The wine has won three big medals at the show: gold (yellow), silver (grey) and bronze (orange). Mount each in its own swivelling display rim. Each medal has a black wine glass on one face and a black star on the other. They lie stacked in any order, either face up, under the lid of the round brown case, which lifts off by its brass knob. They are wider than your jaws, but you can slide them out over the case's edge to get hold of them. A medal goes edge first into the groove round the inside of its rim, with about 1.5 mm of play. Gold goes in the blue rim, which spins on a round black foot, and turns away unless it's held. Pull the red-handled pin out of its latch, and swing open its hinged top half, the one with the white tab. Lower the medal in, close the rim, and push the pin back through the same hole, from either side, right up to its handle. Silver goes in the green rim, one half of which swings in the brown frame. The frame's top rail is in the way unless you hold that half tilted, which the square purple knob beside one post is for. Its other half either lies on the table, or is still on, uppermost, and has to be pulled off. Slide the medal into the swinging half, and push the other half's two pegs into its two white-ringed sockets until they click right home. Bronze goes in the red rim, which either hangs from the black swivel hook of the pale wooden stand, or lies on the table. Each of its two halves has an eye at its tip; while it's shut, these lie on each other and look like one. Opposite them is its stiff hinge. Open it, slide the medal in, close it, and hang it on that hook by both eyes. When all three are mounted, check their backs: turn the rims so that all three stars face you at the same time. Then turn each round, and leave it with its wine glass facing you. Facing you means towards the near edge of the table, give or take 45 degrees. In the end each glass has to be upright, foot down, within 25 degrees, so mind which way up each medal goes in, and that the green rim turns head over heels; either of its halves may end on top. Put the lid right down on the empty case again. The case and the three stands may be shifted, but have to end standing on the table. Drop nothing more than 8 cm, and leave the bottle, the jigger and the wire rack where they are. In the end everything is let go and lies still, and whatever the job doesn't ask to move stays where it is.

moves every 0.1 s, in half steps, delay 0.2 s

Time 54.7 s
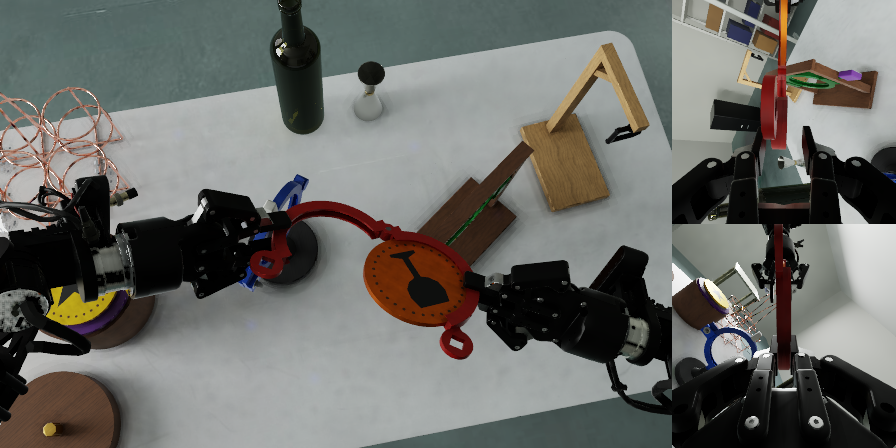C572 R540682293404489527524416549013e635661232 L491676306587540530522415549036e410634232

hold
hold
L500500500502500500464
L502496500504502503464
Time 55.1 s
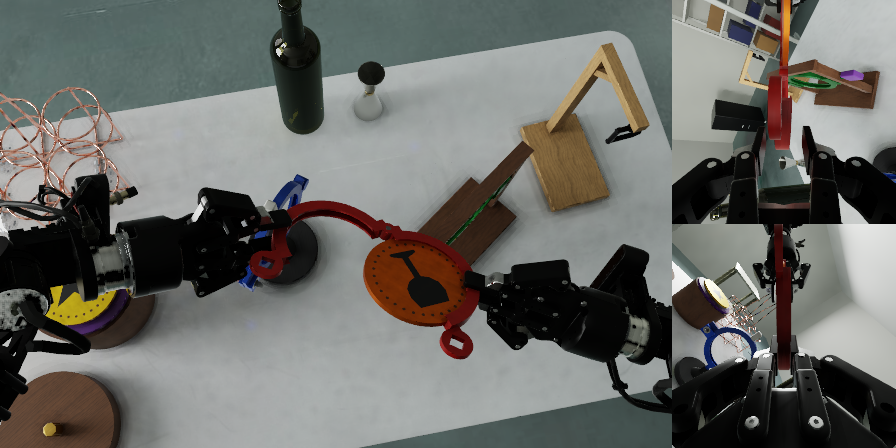C572 R540682293404489527524416549013e635661232 L491676307587539531521415548036e411634232

L502498498502502502477
L500500498502502500487
L500502498500500500487
L500500498500500500487
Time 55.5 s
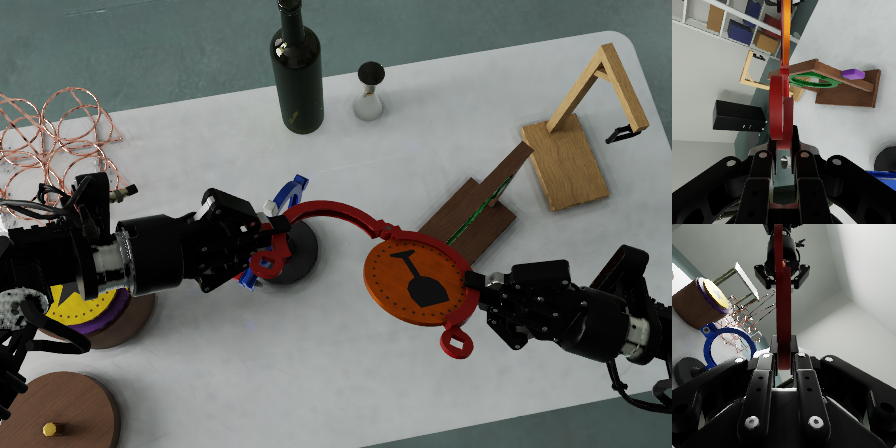C572 R540681293404489527524416549013e635660232 L491675307587539531522415547014e411634232

hold
hold
hold
Le497530495
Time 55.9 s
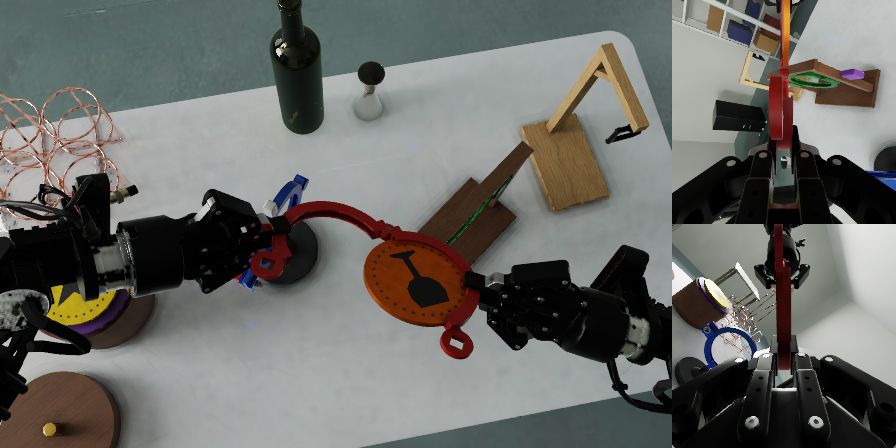C572 R540682293404489527524416549013e635660232 L491675307587539531522415547014e411635232

Le497558491
L500506500e501574492
L500508500
L498512498
L495516495
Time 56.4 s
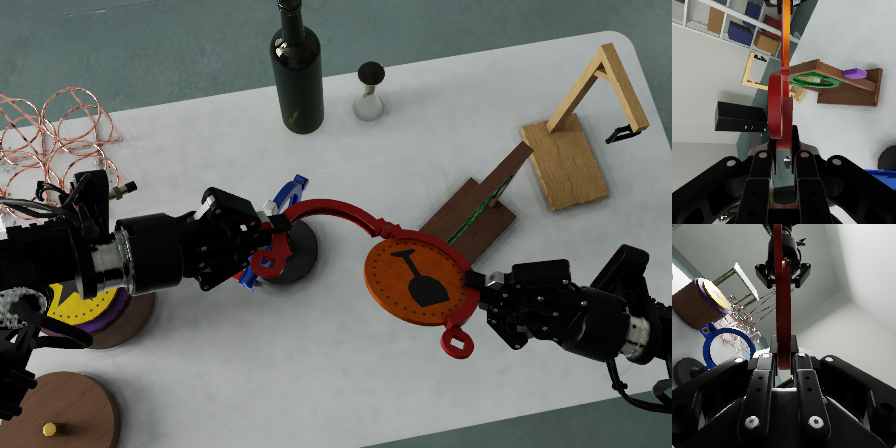C572 R540681293405488528524416548013e635660232 L491674307587539531522414546014e410642231

L494512497
L494512497
L496508499
L496506499
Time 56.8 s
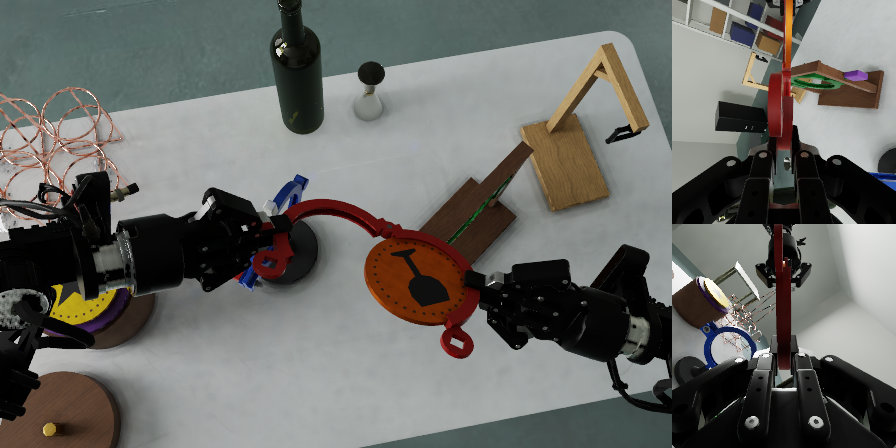C572 R540682293404489528524416549013e635660232 L492674307587538531521414547014e410644231

L496504499
L496504499
L498502502
hold
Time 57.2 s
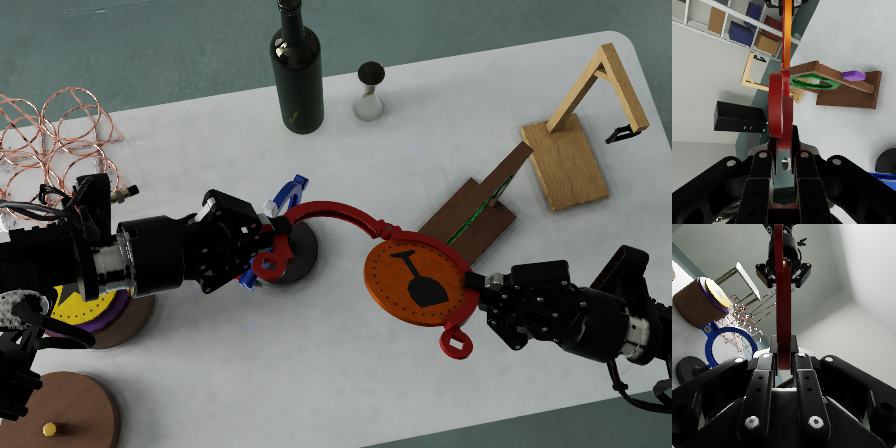C572 R540682293404489527523416549013e635660232 L491675306587539530522414547014e410645230

hold
R506500515503514496490 L514500514509492505490
R510504528505528491490 L532500527516486513490
R516506531506532487490 L545498525519484511490
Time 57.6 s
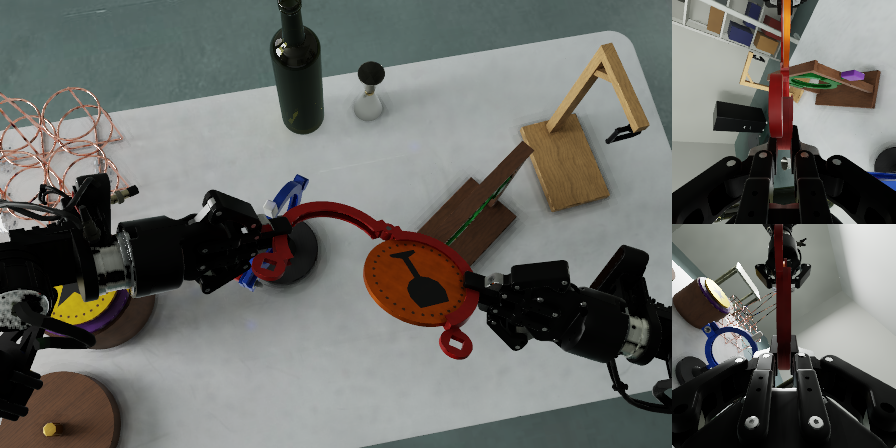C572 R540682294405490529524415548013e635660231 L492675307586540532522414546014e410645231

R516506531506532487490 L549498522519484509490e506486513
R516508531506532487490 L552500520519482507490e510490518
R516508529506530489490 L554498518521482509490
R516508531506530487490 L556502515521482505490
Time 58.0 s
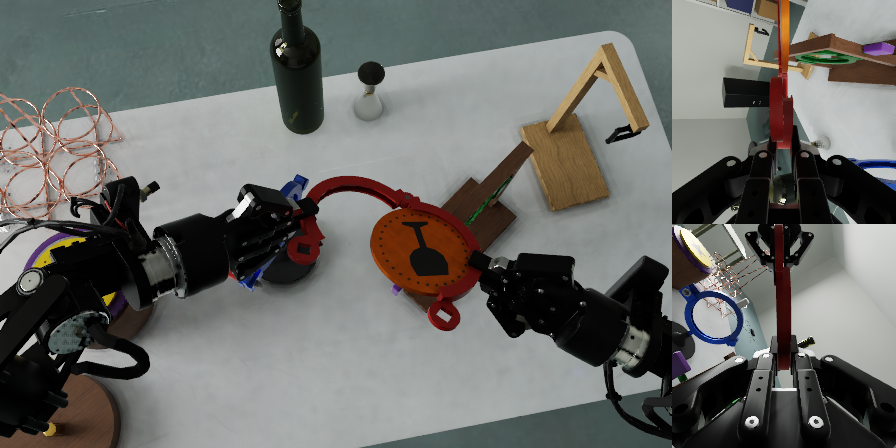C572 R543683300413496549526411538013e637659228 L499676313577542549524411538014e412645233

R516508531504532486490 L558506515522482503490
R514508530504532488490 L561508513520482501490
R514508530506532489490 L563510509518482501490
R512506528506528489490 L564510507516482498490
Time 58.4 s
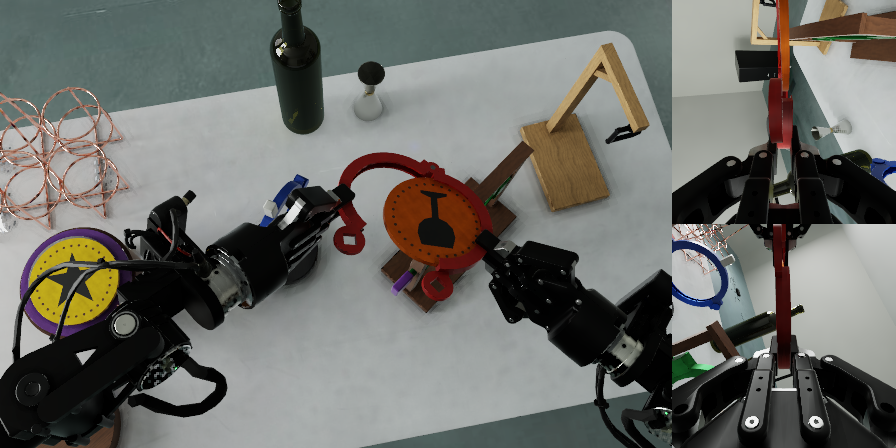C572 R546684307426501568525408528013e636660225 L509677318566536566524407527014e417649238

R511506522503524490490 L558510505512486498490
R508506517503520492490 L548510501510490498490
R501504508503510496490 L531504497504496499490
R499504508500508498490 L527504496502496498490
